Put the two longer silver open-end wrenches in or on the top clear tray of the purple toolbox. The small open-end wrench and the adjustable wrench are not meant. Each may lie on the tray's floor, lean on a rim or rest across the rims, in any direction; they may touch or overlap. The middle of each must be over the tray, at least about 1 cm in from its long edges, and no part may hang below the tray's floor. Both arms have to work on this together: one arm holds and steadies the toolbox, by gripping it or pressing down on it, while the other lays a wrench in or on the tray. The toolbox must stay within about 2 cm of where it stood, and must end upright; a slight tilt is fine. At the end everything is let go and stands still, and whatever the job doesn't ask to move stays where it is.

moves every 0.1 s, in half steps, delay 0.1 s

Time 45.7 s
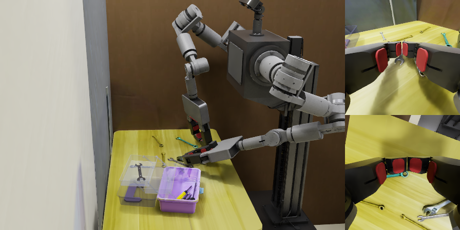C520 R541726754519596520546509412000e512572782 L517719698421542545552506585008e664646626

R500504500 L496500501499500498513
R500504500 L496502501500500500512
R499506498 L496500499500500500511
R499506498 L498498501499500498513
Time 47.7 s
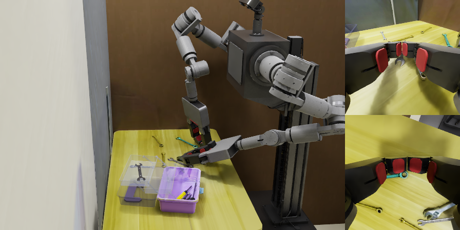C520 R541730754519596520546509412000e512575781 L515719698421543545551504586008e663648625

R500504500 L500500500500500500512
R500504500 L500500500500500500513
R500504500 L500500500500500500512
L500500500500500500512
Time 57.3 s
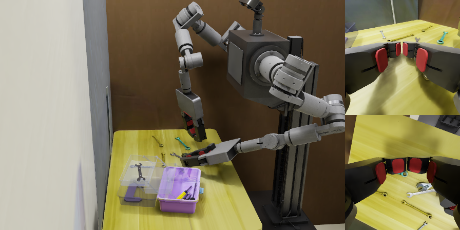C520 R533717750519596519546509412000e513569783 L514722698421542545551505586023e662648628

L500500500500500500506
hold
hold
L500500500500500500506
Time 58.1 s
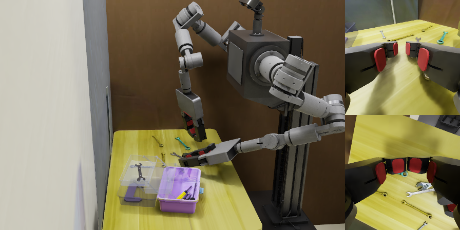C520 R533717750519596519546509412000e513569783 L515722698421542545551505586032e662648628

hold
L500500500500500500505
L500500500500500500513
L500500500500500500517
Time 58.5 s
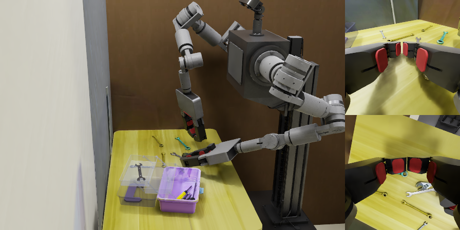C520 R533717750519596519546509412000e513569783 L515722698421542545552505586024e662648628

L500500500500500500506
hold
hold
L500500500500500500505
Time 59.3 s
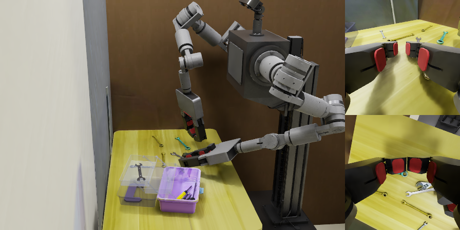C520 R533717750519596519546509412000e513569783 L515722698421542545552505586032e662648628

hold
L498500501500500500506
L500500500500500500512
L500500500500500500518
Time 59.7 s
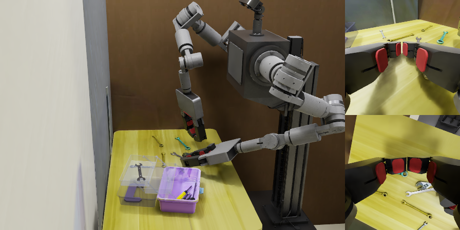C520 R533717750519596519546509412000e513569783 L515722698421542545552505586023e662648628

L500500500500500500506
hold
hold
L500500500500500500506
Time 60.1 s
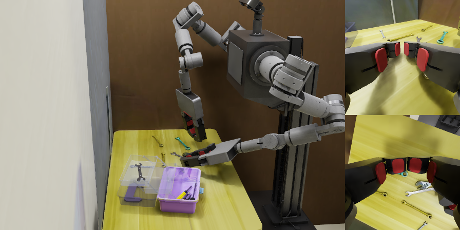C520 R533717750519596519546509412000e513569783 L515722698421542545552505586015e662648628

L500500500500500500513
L500500500500500500517
L500500500500500500508
hold
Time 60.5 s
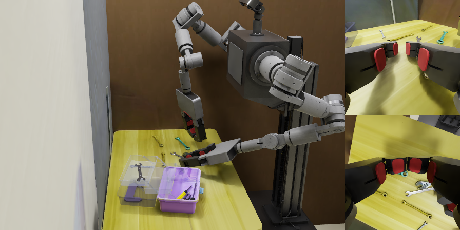C520 R533717750519596519546509412000e513569783 L515722698421542545552505586032e662648628

hold
L500500500500500500505
L500500500500500500513
L501500502500500500517
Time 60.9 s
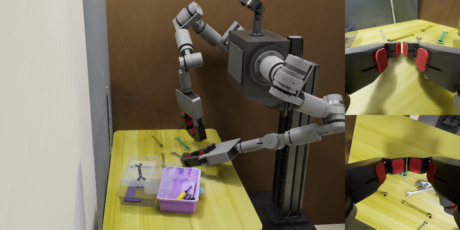C520 R533717750519596519546509412000e513569783 L515722698421542545552505586023e662648628

L500500500500500500507
hold
hold
L500500500500500500506
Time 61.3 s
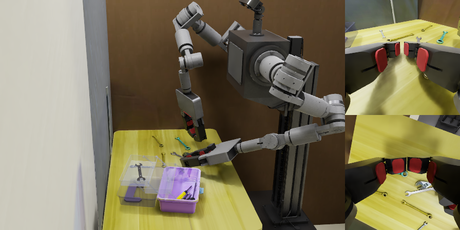C520 R533717750519596519546509412000e513569783 L515722698421542545552505585016e662648628

L500500500500500500512
L500500500500500500519
L500500500500500500506
hold
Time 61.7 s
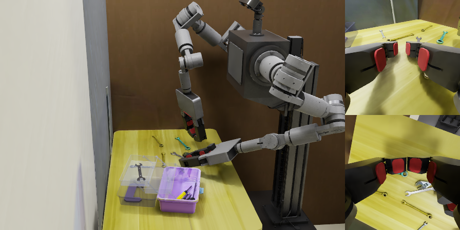C520 R533717750519596519546509412000e513569783 L515722698421542545552505586032e662648628

hold
L500500500500500500506
L500500500500500500512
L500500500500500500516
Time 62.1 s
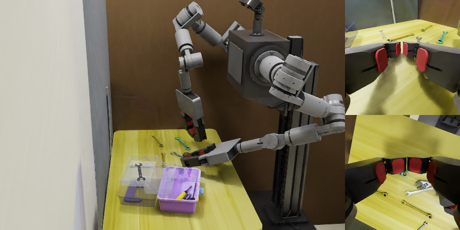C520 R533717750519596519546509412000e513569783 L515722698421542545552505586024e662648628

L500500500500500500507
hold
hold
L500500500500500500505
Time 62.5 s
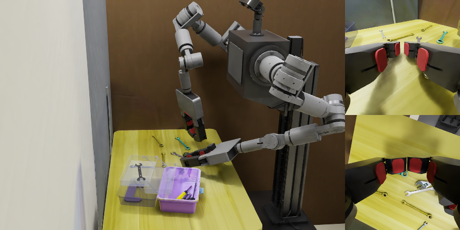C520 R533717750519596519546509412000e513569783 L515722698421542545552505586015e662648628

L500500500500500500512
L500500500500500500518
L500500500500500500507
hold
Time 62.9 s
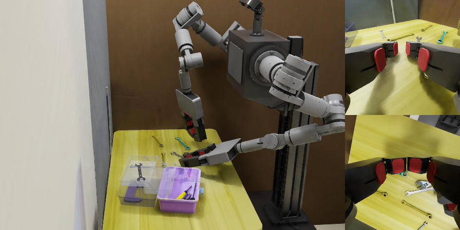C520 R533717750519596519546509412000e513569783 L515723698421542545552505586033e662648628

hold
L500500500500500500505
L500500500500500500512
L500500500500500500518
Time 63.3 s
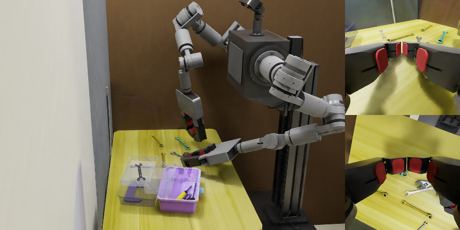C520 R533717750519596519546509412000e513569783 L515723698421542545552505586022e662648628

L500500500500500500507
hold
hold
L500500500500500500505
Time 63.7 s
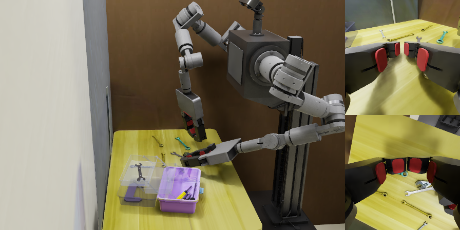C520 R533717750519596519546509412000e513569783 L515723698421542545552505586016e662648628

L500500500500500500513
L500500500500500500517
L500500500500500500507
hold
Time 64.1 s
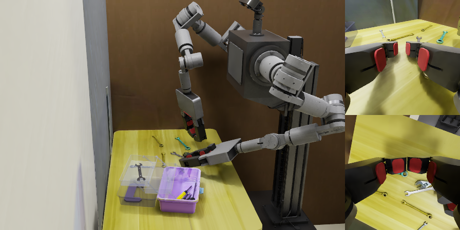C520 R533717750519596519546509412000e513569783 L515723698421542545552505586032e662648628

hold
L500500500500500500506
L500500500500500500512
L500500500500500500518
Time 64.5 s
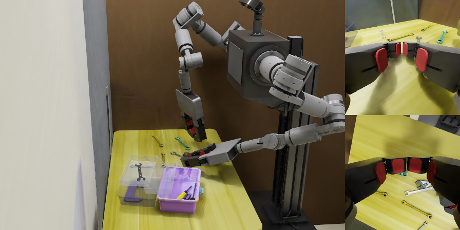C520 R533717750519596519546509412000e513569783 L515723698421542545552505585023e662648628

L500500500500500500507
hold
hold
L500500500500500500506
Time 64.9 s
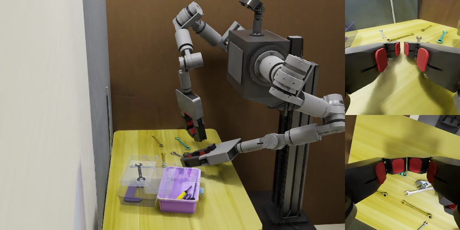C520 R533717750519596519546509412000e513569783 L515723698421542545552505585016e662648628

L500500500500500500513
L500500500500500500518
L500500500500500500506
hold
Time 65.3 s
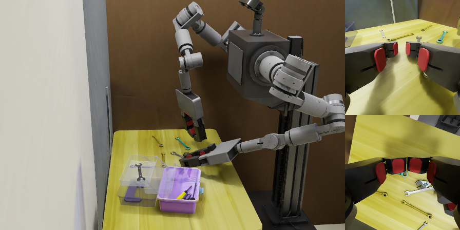C520 R533717750519596519546509412000e513569783 L515723698421542545552505585032e662648628

hold
L504478499501500502540
L509454495501500502540
L537460483504500505540e535452500
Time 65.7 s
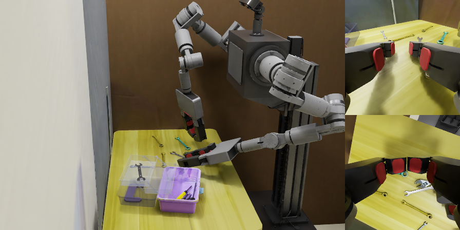C520 R533717750519596519546509412000e513569783 L515720697421542545551506586046e664646628

L562474471507500510540
L576486462510500512522
L581494459508500512540
L578492462508500514507
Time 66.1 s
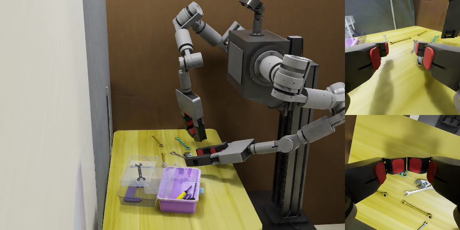C520 R533717750519596519546509412000e513569783 L529715691418533547552506585097e671635628

L572492463508500514521
L563494466508498512500e512500450
L555494469507498510500e512506442
L541496475506500506500
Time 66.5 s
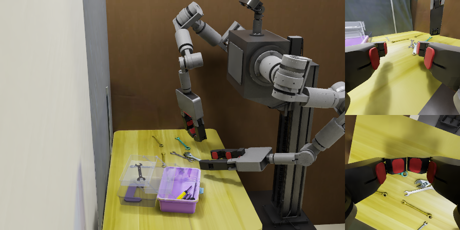C520 R533717750519596519546509412000e513569783 L545714684416523549551506586106e674630624

L526496484504500505500
L512496492
L503498497e503500489
Le501502489
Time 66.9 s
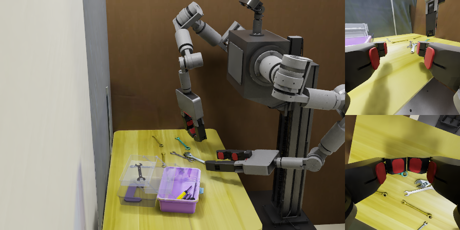C520 R533717750519596519546509412000e513569783 L549713681415519549551505586106e675631620

hold
hold
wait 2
R492482494498506501536
R484466488496510501536
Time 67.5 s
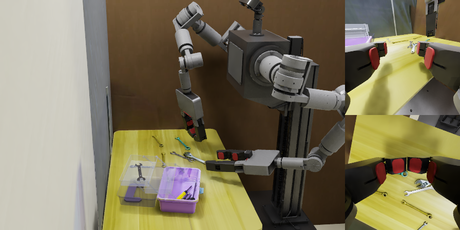C520 R533717750519596519545509411002e513568783 L549713681415519549551505586106e675631618

R462480472492524507540
R443500457486538510532e506474525
R434510447483544512540e506474521
R427512447483548513540
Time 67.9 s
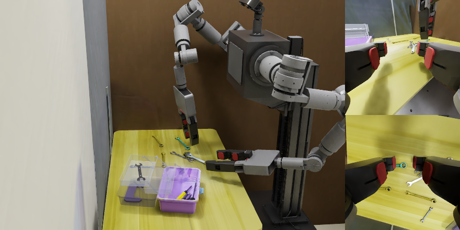C520 R524714743516598508526503403077e514564787 L549713681415519549551505586106e675631618

R430510448486548515525
R435510451488544516506
R443510457490538516500
R451508463491532513500
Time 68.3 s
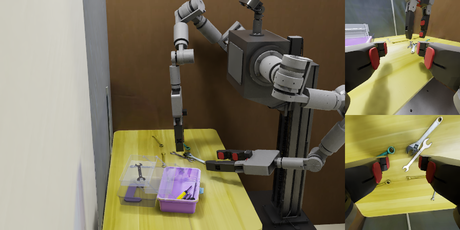C520 R510717732506600493491494401106e516560788 L549713681415519549551505586106e675631618

R465506473495524510500
R476504482498516507500e498506494
R487502491499508502500e492512507
R497500497
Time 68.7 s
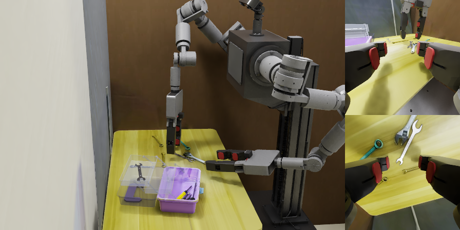C520 R503718727498599490476490404106e518558784 L549713681415519549551505586106e675631618

R500500500
hold
R500502500500500500479
R500504500498500501479
R498504501
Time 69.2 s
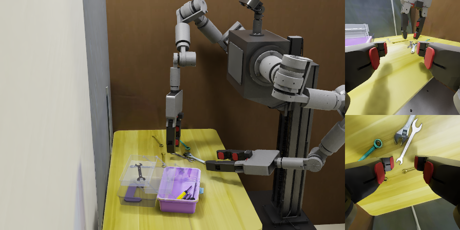C520 R502718727498599490475489404078e517559785 L549713681415519549551505586106e675631618

R500506500498500501512e487512519
R498506501e486514523
R498504501498498501500
R500504500496500501491
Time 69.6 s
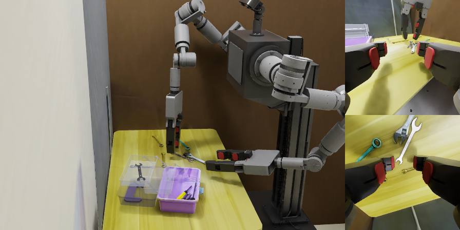C520 R502719727497599488475488404082e516561788 L549713681415519549551505586106e675631618

R500504500498500501479
R500504500498500501500
R498506501498500501509e489512518
R498504501498500501508e487514521
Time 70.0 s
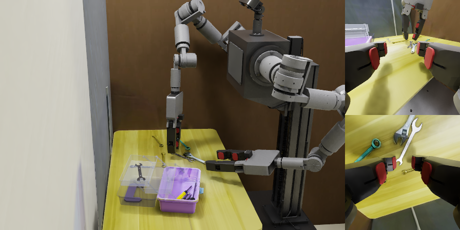C520 R502720727497599487475486404067e515561789 L549713681415519549551505586106e675631618

R499504502
R500504500498500501505
R500506500496500501514
R500506500
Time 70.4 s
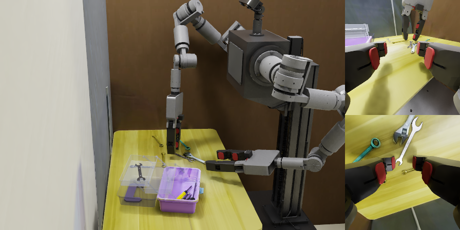C520 R502721727496599485475485404069e514563791 L549713681415519549551505586106e675631618

R498504501e491510513
R498504501498500501510e490512516
R499504502498500501508
R500504500
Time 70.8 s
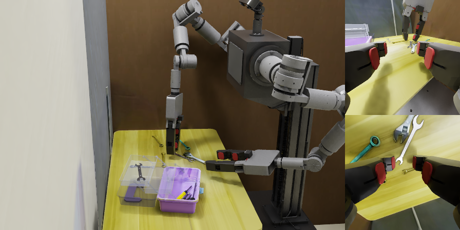C520 R502722727496599484475483405065e513564793 L549713681415519549551505586106e675631618

R500506500498500501500
R500506500496500501514
R500504500
R498504501e492510515
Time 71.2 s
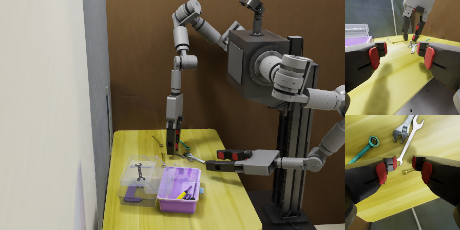C520 R502722727495598482475481405064e512564794 L549713681415519549551505586106e675631618

R498504501498500501500e492512515
R500504500
R501504502
R501504502
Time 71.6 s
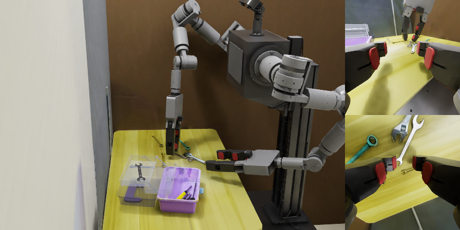C520 R501722727495598480475480405064e512565796 L549713681415519549551505586106e675631618

R500500500
hold
hold
R501498502
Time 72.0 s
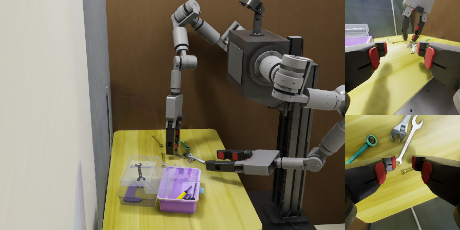C520 R501722726495598480475479405063e512565797 L549713681415519549551505586106e675631618

R501496502
hold
hold
hold
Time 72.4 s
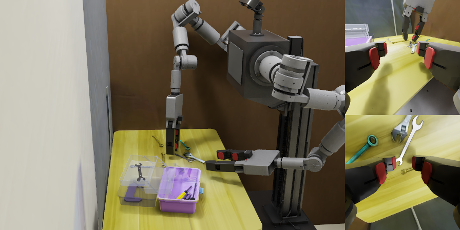C520 R501722727495598480475480405057e512565797 L549713681415519549551505586106e675631618

R502500499500500500510
R502500499500500500508
hold
R500500500500500500505
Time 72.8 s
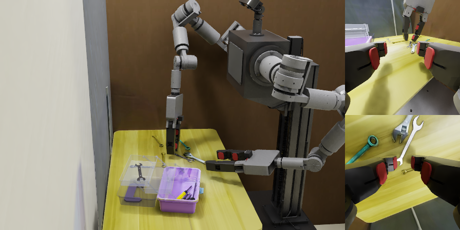C520 R501722727495598480476480405055e512565797 L549713681415519549551505586106e675631618

R500500500500500500512
hold
hold
R500500500500500500509
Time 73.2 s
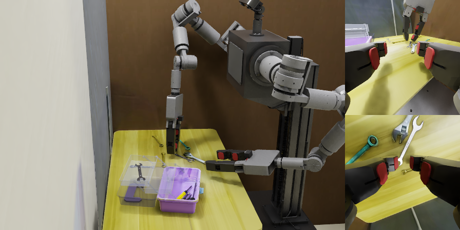C520 R501722727495598480476480405058e512565797 L549713681415519549551505586106e675631618

R500500500500500500506
hold
R500500500500500500506
R500500500500500500507
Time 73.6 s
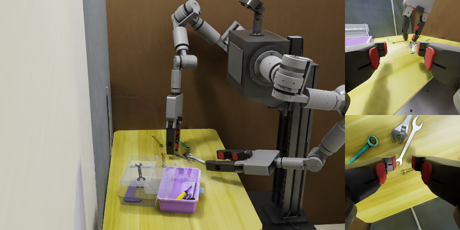C520 R501722727495598480476480405067e512565797 L549713681415519549551505586106e675631618

hold
R500500500500500500505
R500500500500500500514
hold
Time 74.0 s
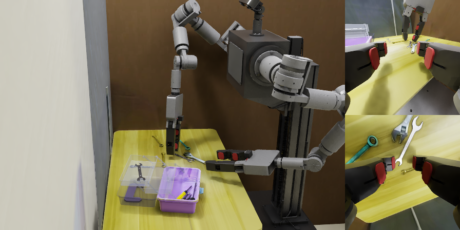C520 R501722727495598480476480405069e512565797 L549713681415519549551505586106e675631618

hold
R500500500500500500510
R500500500500500500509
hold
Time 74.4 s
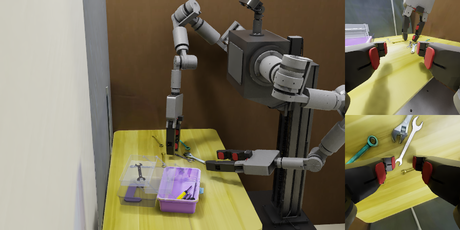C520 R501722727495598480476480405066e512565797 L549713681415519549551505586106e675631618

hold
R500500500500500500514
hold
hold
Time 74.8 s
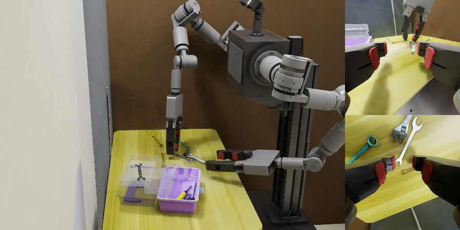C520 R501722726495598480476480405061e512565797 L549713681415519549551505586106e675631618

R500500500500500500510
R500500500500500500509
R500506500508500498500
R502510499515500495500
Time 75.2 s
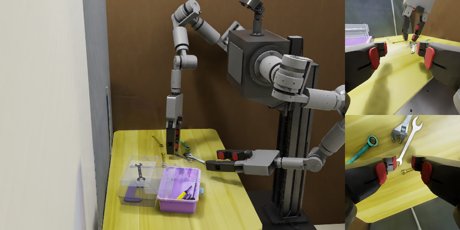C520 R501722727495598482475481405056e512565795 L549713681415519549551505586106e675631618

R502512499520500496513
R504512501520500496500
R504508501511500497500
R502504501504500499511
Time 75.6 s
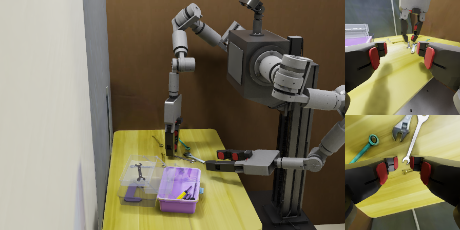C520 R501724727497600494475493403057e512570786 L549713681415519549551505586106e675631618

R502502501500500500509
hold
R501500502500500500505
hold
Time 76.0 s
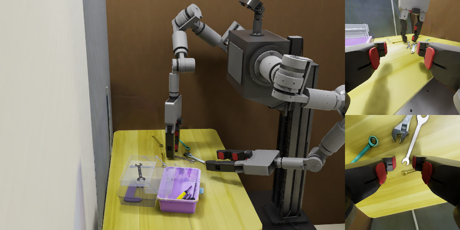C520 R501724726498600494475494403068e512570785 L549713681415519549551505586106e675631618

hold
hold
R500500500500500500508
hold
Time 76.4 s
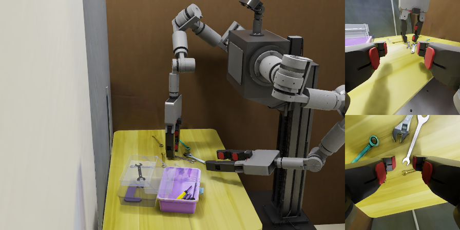C520 R501725727498600495475494403066e512570785 L549713681415519549551505586106e675631618

hold
R500500500500500500511
hold
hold
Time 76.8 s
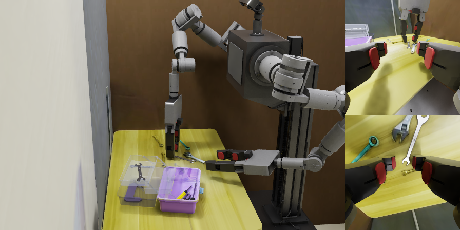C520 R501725727498600494475494403061e512570785 L549713681415519549551505586106e675631618

R498500501500500500508
R500500500500500500508
hold
hold
